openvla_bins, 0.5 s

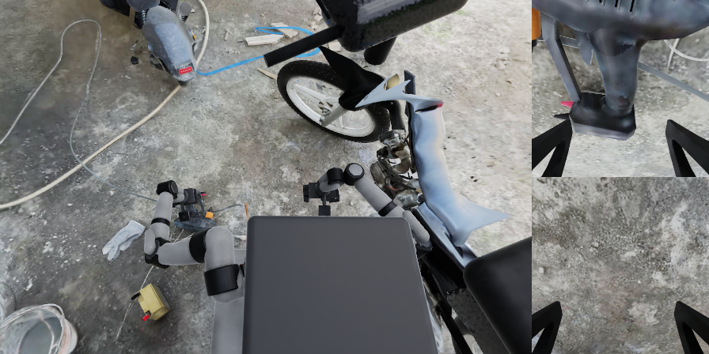R 213 93 1225, -1 49 87, -100 -1 -1, 89. L -373 111 1418, -5 27 96, -98 17 -10, 75. Camera 1407, 0 -48 -88

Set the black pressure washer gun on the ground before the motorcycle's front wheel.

128 128 128 128 128 128 253 124 131 136 129 128 127 217
